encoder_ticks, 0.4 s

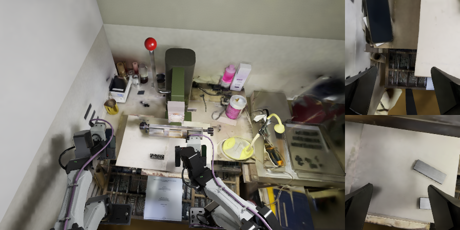R joints 35 60 21 -2 23 18, 256 -121 74, 80 7 -59, 9 -100 0, 86. L joints 14 53 33 -26 10 10, 253 267 114, 70 -1 -71, 0 -100 1, 87. Camera -83 -37 947, 54 0 -84, 4 -100 2
2445,2726,2284,2029,2314,2258,86,2204,2653,2421,1754,2160,2159,87

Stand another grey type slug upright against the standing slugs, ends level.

2211,2568,2191,1961,2103,2105,87,2204,2653,2421,1754,2160,2159,87
